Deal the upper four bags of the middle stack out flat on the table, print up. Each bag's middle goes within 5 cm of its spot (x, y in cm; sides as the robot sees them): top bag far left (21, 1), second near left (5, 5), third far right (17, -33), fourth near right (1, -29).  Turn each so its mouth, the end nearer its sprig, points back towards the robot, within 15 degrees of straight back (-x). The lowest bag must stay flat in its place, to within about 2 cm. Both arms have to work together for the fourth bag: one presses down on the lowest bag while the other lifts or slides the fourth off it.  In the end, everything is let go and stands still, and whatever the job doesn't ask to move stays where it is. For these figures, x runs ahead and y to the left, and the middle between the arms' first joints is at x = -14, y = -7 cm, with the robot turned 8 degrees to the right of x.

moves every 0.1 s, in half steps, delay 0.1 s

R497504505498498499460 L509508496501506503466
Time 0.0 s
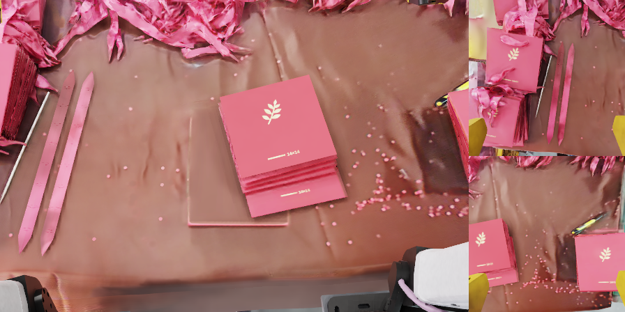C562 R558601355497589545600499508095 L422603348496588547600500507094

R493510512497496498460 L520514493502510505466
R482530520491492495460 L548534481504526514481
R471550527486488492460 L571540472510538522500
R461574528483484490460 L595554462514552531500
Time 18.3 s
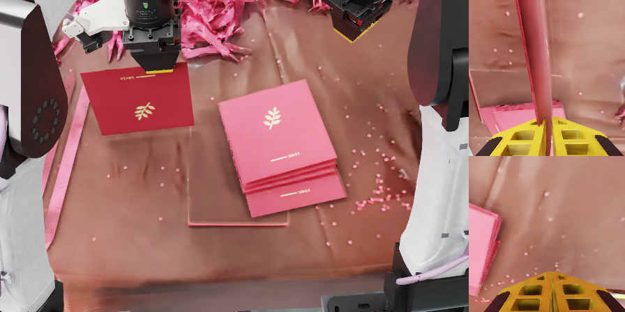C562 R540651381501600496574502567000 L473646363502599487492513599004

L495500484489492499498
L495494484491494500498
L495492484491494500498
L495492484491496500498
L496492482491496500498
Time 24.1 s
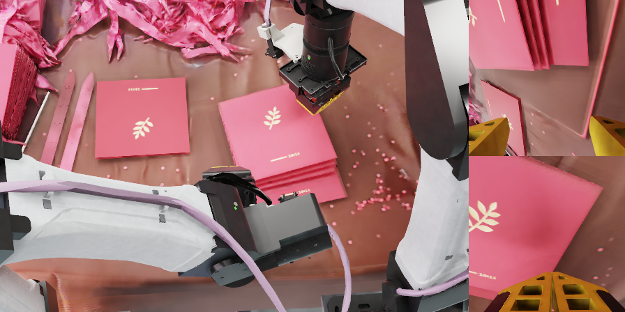C562 R527664359504600492579502561000 L494667323495575566503566425060

R496482519512504502500 L524490511513508498500
R497482514510502503500 L522492510511506497500
R499484511508502502500 L520494509511504497500
R498488508506500501500 L518494508509504496500
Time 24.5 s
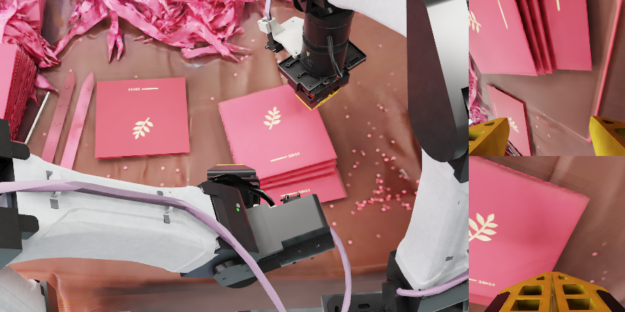C562 R526663361503600496580500560000 L495667324496574568501568426060

R499494506 L517496507508504498500
R498498503 L511496504
L505498503
hold
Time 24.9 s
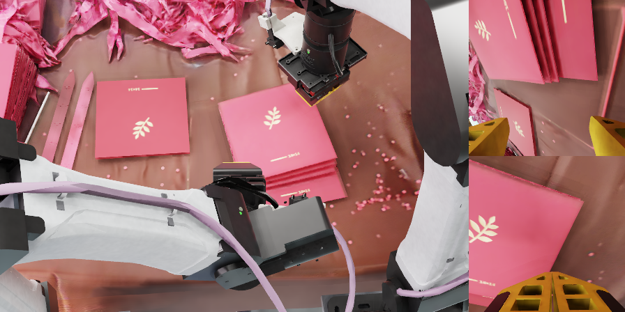C562 R526662361503600498580499559000 L497666325498571570500570429060

hold
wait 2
R506504515503498502500
R509510528506496501500
R519526531505498503500
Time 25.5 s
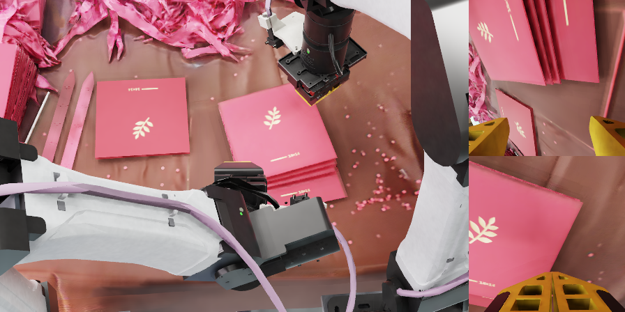C562 R526662362503600499580499560000 L497666325498571571500571429060

R529544530502500501500
R526554515496500500500
R518564496490498497500
R508556486488496498500
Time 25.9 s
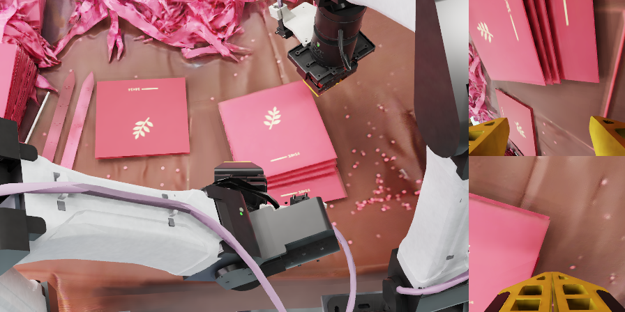C562 R529664367501600503581497558000 L497666325498571571500571429060

R506542485488496498500
R504532489489496499500
R505528487492496498500
R505528487492496498500
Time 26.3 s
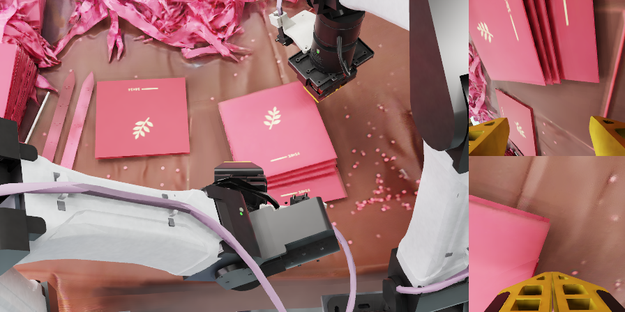C562 R530667367502600502581498559000 L497666325498571571500571429060

R505528487489496499500
R505524487489498499500
R504516489494498499500
R502506492
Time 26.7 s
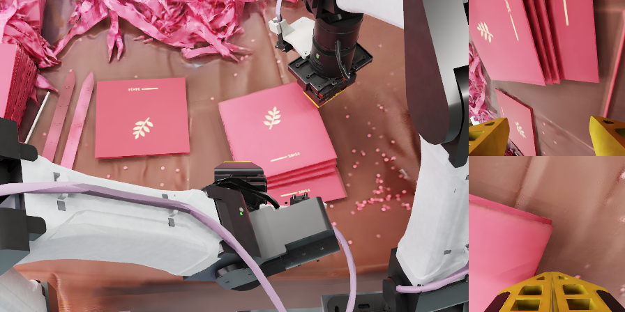C562 R530670366503600499580499560000 L497666325498571571500571429060

hold
R499496502
R499496502
R499496502
R499496502
R499496502
R499496502
R499496502
R499496502
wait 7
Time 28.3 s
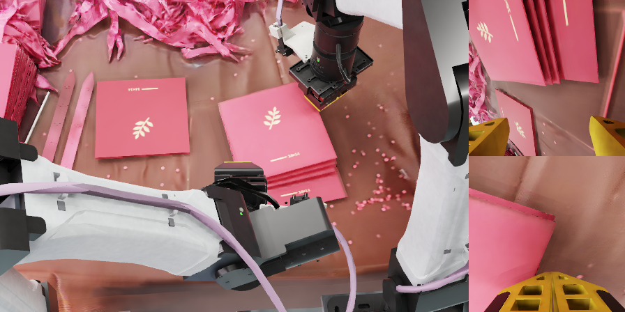C562 R530671365503600498580499560000 L497666325498571571500571429060

hold
hold
hold
R500500500500502500540
R500500500500502500540
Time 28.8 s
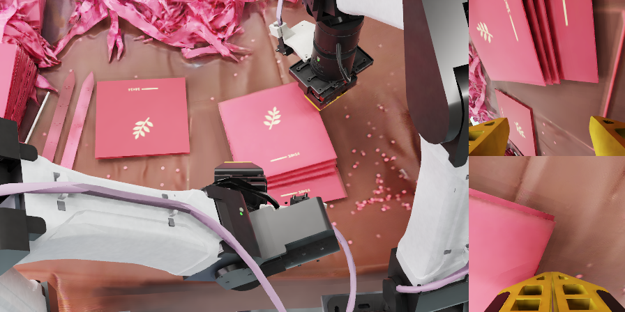C562 R531670365503600498580499560007 L497666325498571571500571429060

R500500500500500500540
R501502498497500501540
R501502498497500501540
R499502497497500501529
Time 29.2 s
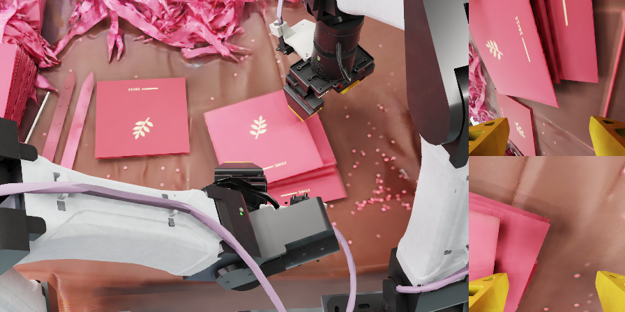C562 R531670365503600499580498560073 L497666325498571571500571429060

R499502497497500501513
R499502497497500501505
hold
hold
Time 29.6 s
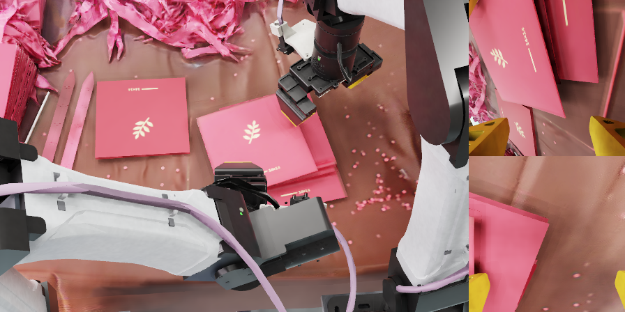C562 R531670365503600499580498560093 L497666325498571571500571429060

hold
L496502500499492497500
L490504501499486497500
R495502497 L487510502499478497500
R489502496 L491516504500474500500
R482502492 L498520508500476500500
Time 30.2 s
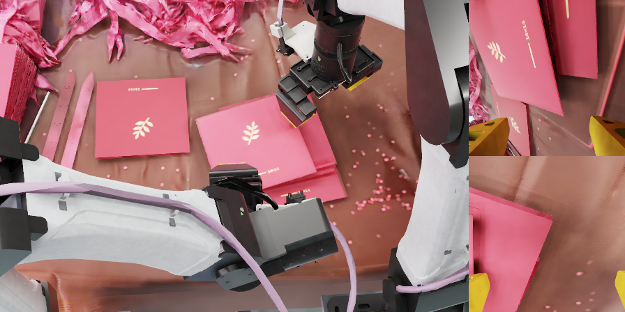C562 R531670365503600498580499560093 L496667325495571570505570429060

R477504487 L503520511502478501500
R474504485 L503510511503484502500
R476504482 L503504511503488502500
R484504484 L501500510503492502500
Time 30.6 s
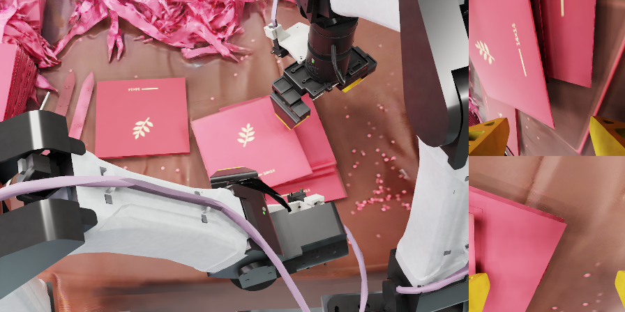C562 R528670364503600498580499560093 L496670325489572568512569429060

R491502488 L500498509505494503500
R493502492 L500500509504496505500
R493502492 L501498510504498505500
R493502492 L502498508
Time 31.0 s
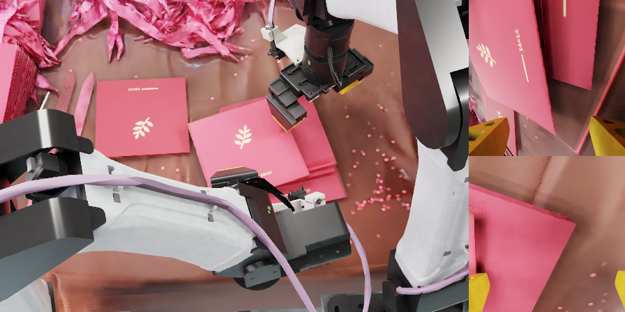C562 R527670363503600497580499559093 L496670325487572568513569429060

R493502492 L499496506
R495502493 L498498503
R498502496
hold
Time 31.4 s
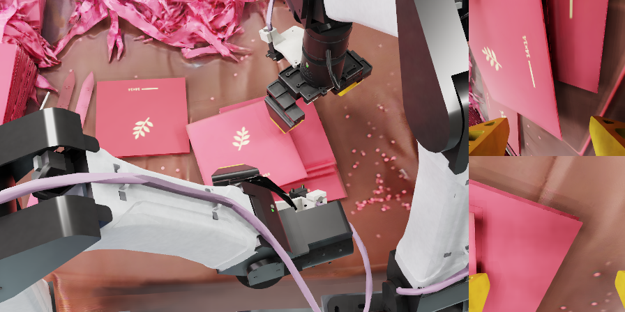C562 R527670362503600498580499559093 L496670326486571569513571430060

hold
hold
R499492490497502498460 L505504507499498497500
R499484481490504497460 L508510514
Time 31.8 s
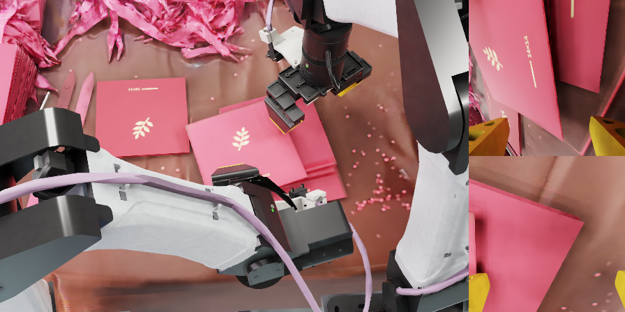C562 R527670362503600498580499559085 L496670326486571569513571430060

R464472503491504500460 L506512522
R431462532496502502460 L505514524
R389468559504498505460 L505510524
R368488558503496506474 L502512524
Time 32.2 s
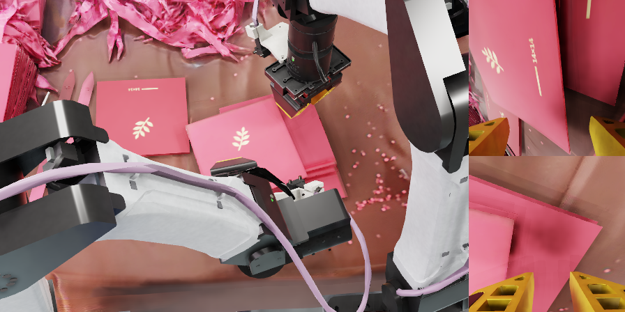C562 R519666363503600496580500560018 L496671330484571569515571431060

R383512532500496504491 L497514521499504502500
R402522518498496503500 L491514520
R447524504 L489514515496502502500
R475524504498504499500 L487512511
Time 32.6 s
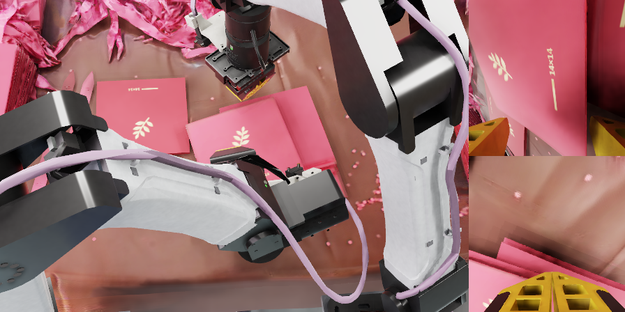C562 R500667367500600497575501566000 L495672334484570569516571432060

R495520504 L493512505
R504520505 L496512500
R506520506 L498510495
R505514507 L499510493
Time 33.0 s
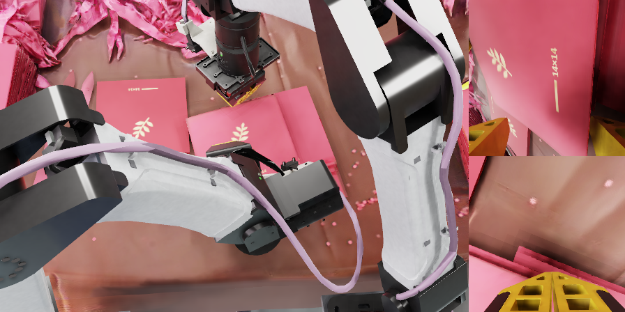C562 R498669366500600497576502565000 L494672336483570569516571432060

R503508511 L498510492
R503508511 L498510492
R503508511 L498508495
R503508511 L503504495
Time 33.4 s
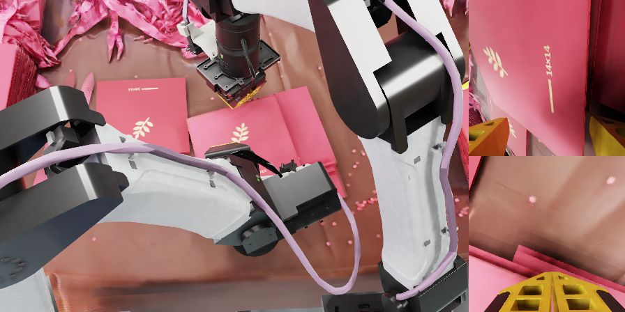C562 R498669365501600497576502565000 L493673336483570569515571431060

R503508511 L504502498
R501508510 L504502498
R501506507 L504502498
R502502505 L504502498
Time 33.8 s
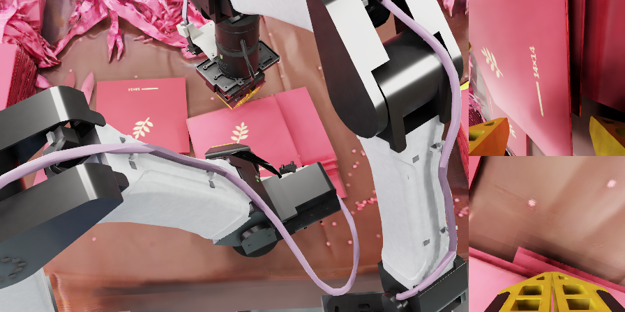C562 R498670366500600497576502565000 L493673336483570569514571431060

R502500504 L504502498
R502500504 L502502497
R502498504
hold
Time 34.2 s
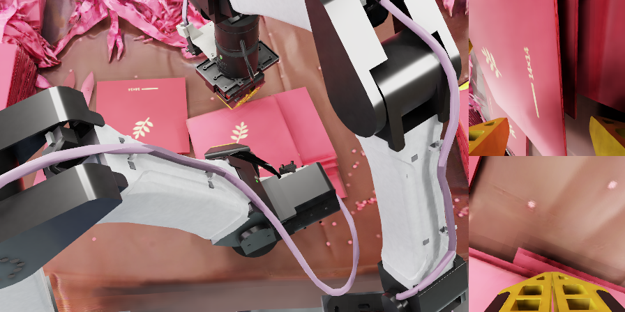C562 R498671366500600497576502564000 L493673336483570569514571431060

hold
hold
L491494500500498504500
L481484501501498510500
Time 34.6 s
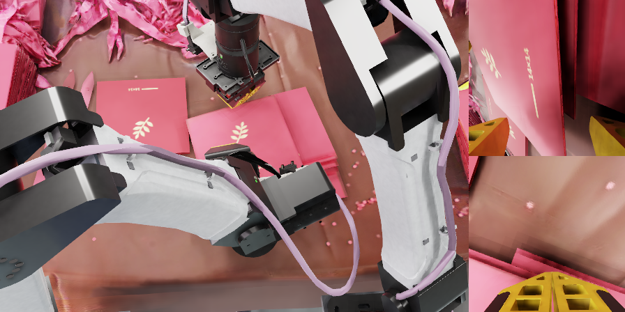C562 R498671366500600497577502564000 L494673335484570569514571431060

L482466504506498510500
L483448506507498511500
L487428515513498510500
L493414524518498505500
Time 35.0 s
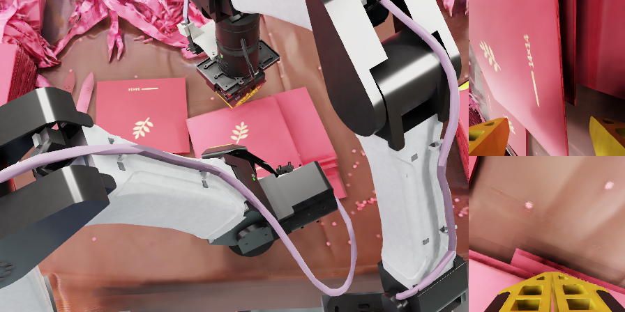C562 R498671366500600497577502564000 L492671334483572568513570429060

L496410535520496505500
L491412541522496506500
L490422542524494507500
L488428541522494506500
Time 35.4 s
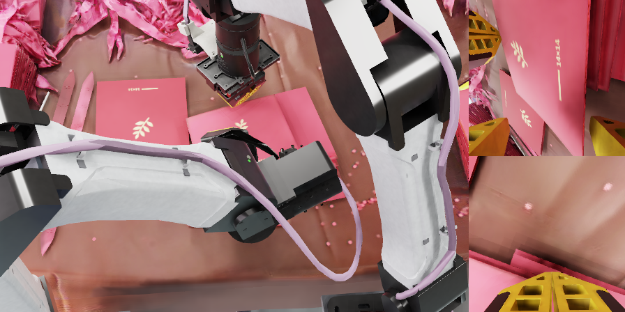C562 R498671367500600497577502564000 L493663336484571569515571431060

L490442534521494507500
L493450528519494506500
L493458524517496507500
L493460521517496507500
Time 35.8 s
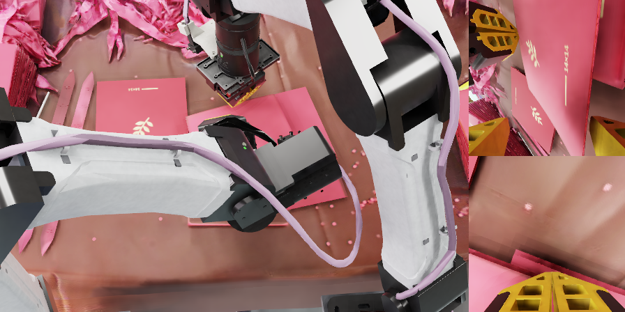C562 R498671367500600497577502564000 L492659339483569570516572433060

L493462521517496507500
L494462519517496507500
L495466518515498506500
L494476515511498504500
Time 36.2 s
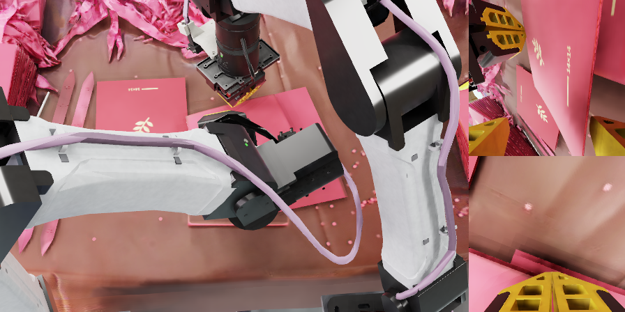C562 R498671367500600497577502564000 L492657340482567572515574435060

L495484509508498502500
L497492505
hold
hold
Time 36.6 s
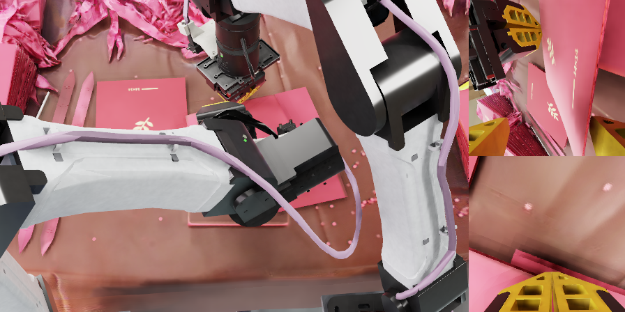C562 R498671367500600497577502564000 L491654341480563575515578439060

hold
hold
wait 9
L501502498498500499460
L501502498498500499460
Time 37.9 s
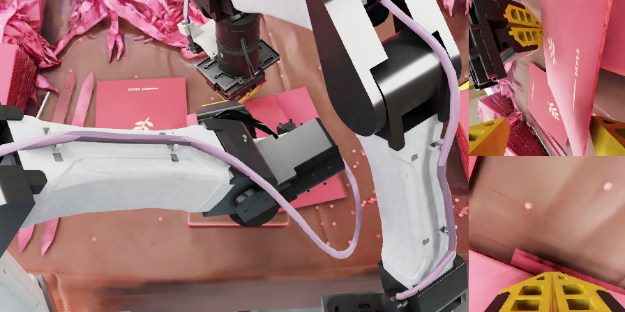C562 R498671367500600497577502564000 L491654342480563575515578439051

L501502498500500500460
L501502498500500500480
L501502498500500500493
hold
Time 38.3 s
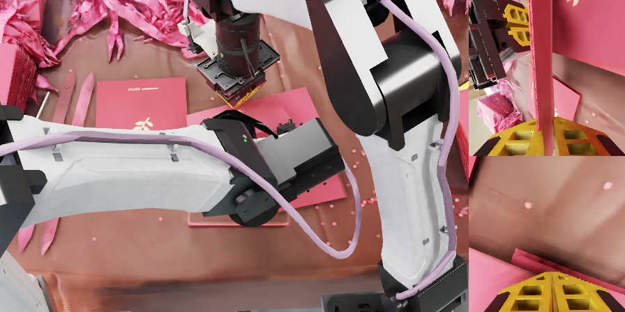C562 R498671367500600497577502564000 L491654341480563575515578439005

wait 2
R500486500
R500472500
R511464501498502499500 L486496488487498502496
R519458504500504500500 L475490475476496505496
R546442508503512502500 L475462467467482488496
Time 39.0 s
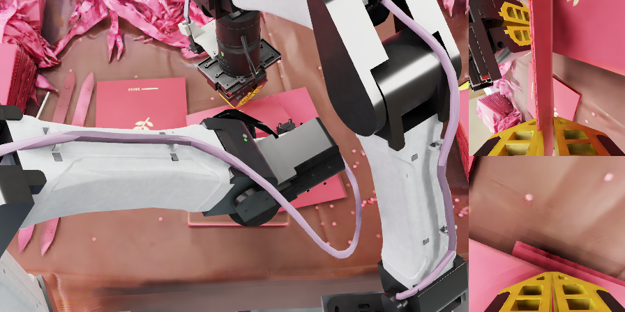C562 R499669365502600494577502564000 L491654341480564574515577438005

R573426509507518504500 L473440466464468470496
R597418495509522505500 L471428463465442448496
R610424473507524504500 L465428457463422435496
R611452446503522502500 L460440452457402430496
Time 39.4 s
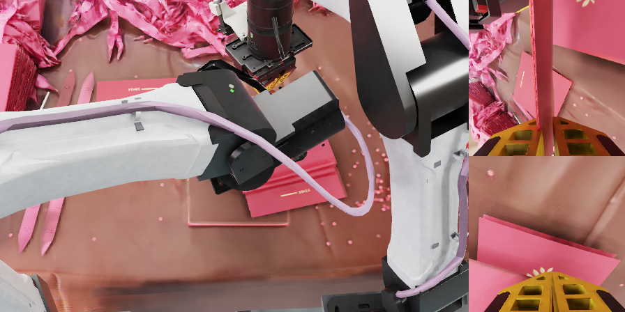C562 R510660366500600496583502555000 L491644338484578560539561431005

R614480424498522499500 L451444456457382430496
R609508410495522497500 L452456459452370434496
R593516417503522499500 L464474450446368437496
R576530423509522500500 L463498444438364451496
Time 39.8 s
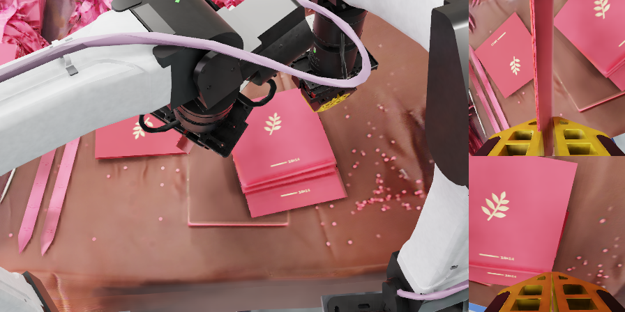C562 R529658353501600491591503542000 L486633335490593536588525461005

R563544430512522502500 L462514442432360462496
R542564443515522502500 L468520454432360470496
R525578457515524502500 L477518468433358476496
R505568482515520502500 L477506471447360479496
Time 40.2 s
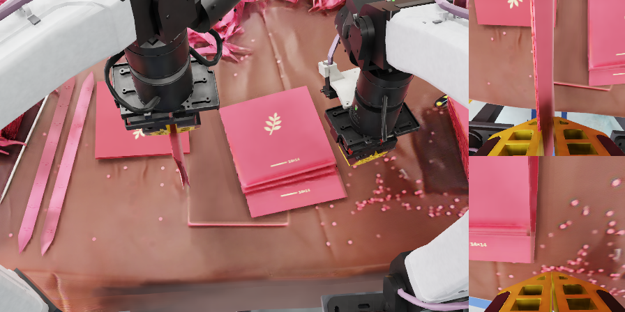C562 R540666335500599489595503532000 L479632331498600505597501526005

R497550505518516501500 L474498465457362483496
R491532527521512503500 L469496457463364488496
R489530531520508502500 L462496453465366492496
R486522524515504502500 L462508453463376500496
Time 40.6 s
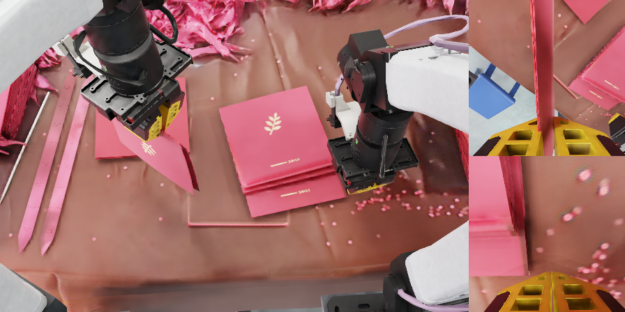C562 R541675331500600491597503524000 L475632330511599491558501581005

R484518521511502501500 L466522455459388504496
R482512515509502500500 L474554457448412514496
R481510512506502501500 L478576462439432518496
R479506509506502501500 L487592467434456520496
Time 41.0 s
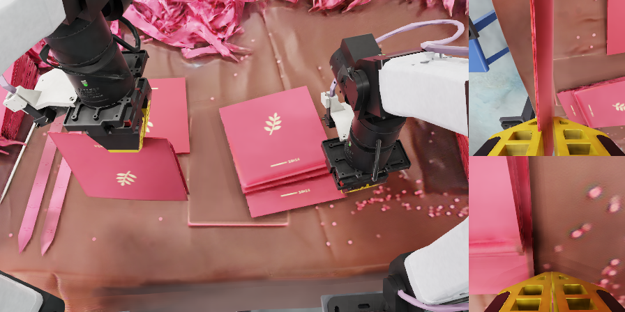C562 R539677333499600494597502524000 L469634327516597484509515598005

R480506507 L491598472431474521496
R480506507 L494580474443486516496
R482506508 L496560475455492511496
R486506508 L496532475471494507496
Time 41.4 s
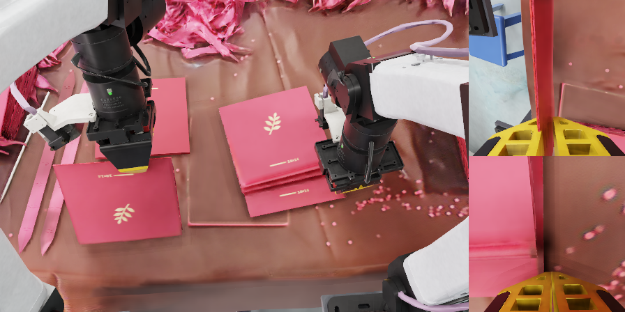C562 R537677333501600495597501524000 L468648326510591460493541591005

R486506508 L494516474477496503496
R486506508 L494508474480496503496
R486506508 L494506474480496503496
R486506508 L495506472482496504496
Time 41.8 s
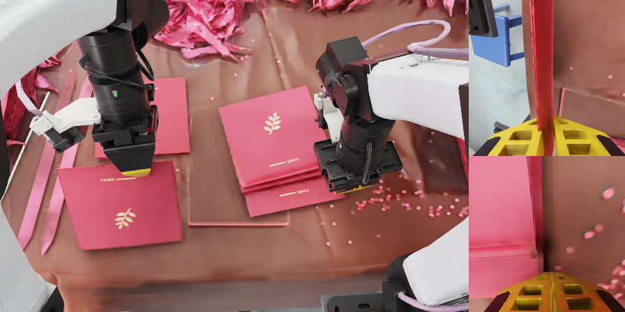C562 R537677332502600495597500523000 L468650326510590457492544590005

R487506506 L495506472482496504496
R487504506 L494506474483498502496
R487506506 L494502478486498501496
R487504506 L495500484490500501496
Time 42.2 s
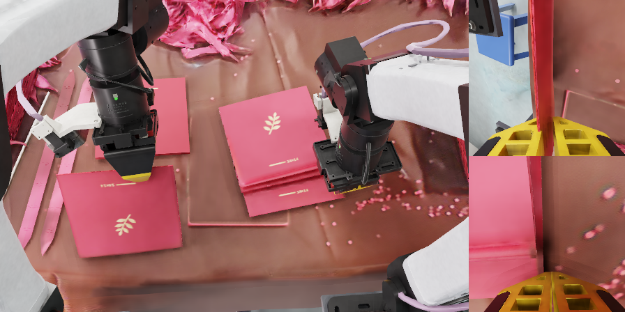C562 R537677332502600495597499523000 L468651324510588453490548587005

R489504507 L497498489495502502496
R489504507 L498498495
R490504506
R489504507
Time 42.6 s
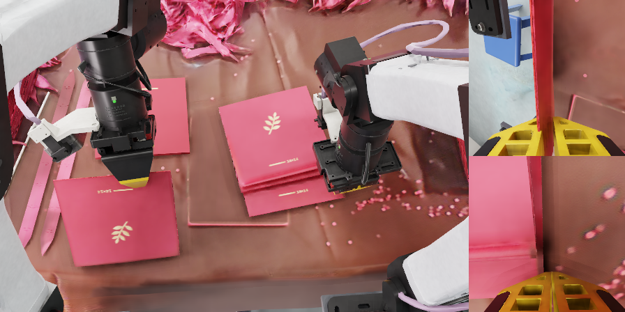C562 R537677332502600495597499522000 L467651323510586450489551585005

R489504507
R490504506
R490504506
R490504506
R492498502 L501504503503500499540
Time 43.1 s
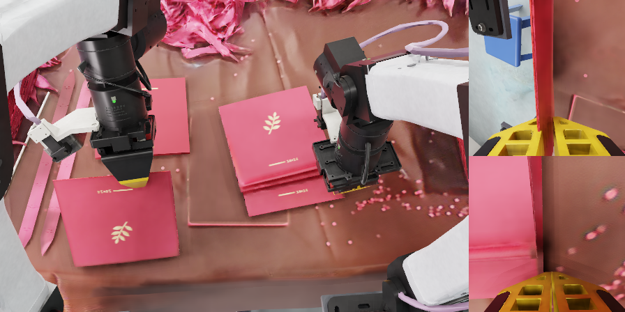C562 R536677333502600495597499523000 L467651323510586450490551585005

R496494500 L503510502503500499540
R491494500 L502512497501500498540
R489494499 L501512494501502498517
R485494498 L502518504499502497510
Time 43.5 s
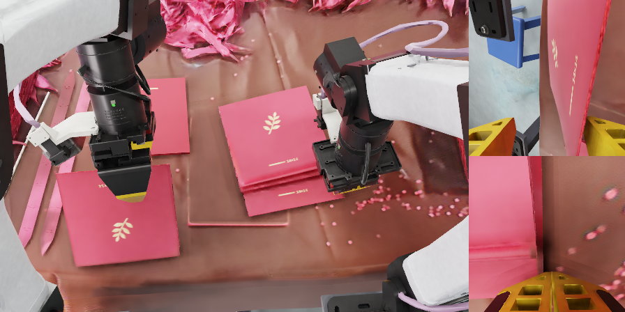C562 R536677333502600495597499523000 L467652321509585448489553584054

R483494497 L505522516498504495500
R483494497 L505538532498504496500
R485494498 L503552543496502495500
R487494499 L501564551498500495500
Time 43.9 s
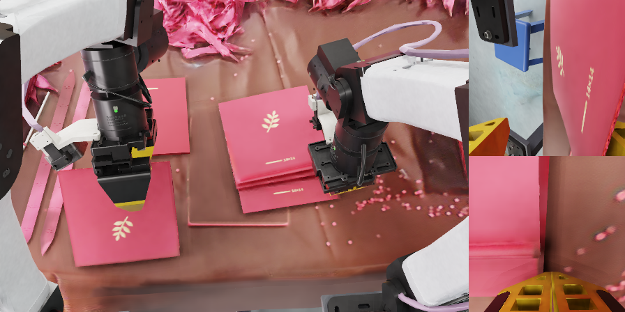C562 R535677332502600496597499524000 L466656320507582443491558581060

R489494499 L498570552500500496500
R491494500 L494568531492502498500
R494494499 L490562510484504500500
R500482500 L490546522486504501500
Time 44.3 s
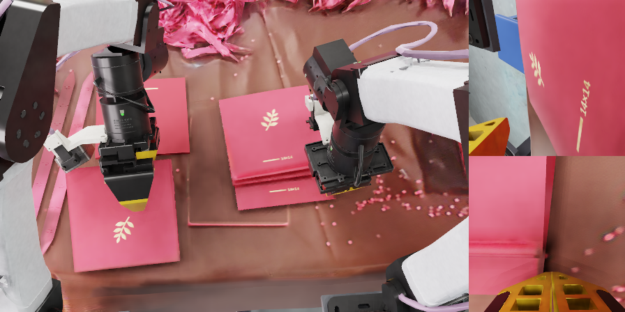C562 R534677332501600496597500524000 L465666323507576435491565576060

R503470502 L491534541491502500500
R502460504502486501500 L495522562501506494500
R503452506503470499500 L494512563508510491500
R495436513505436498500 L489494540513532477500
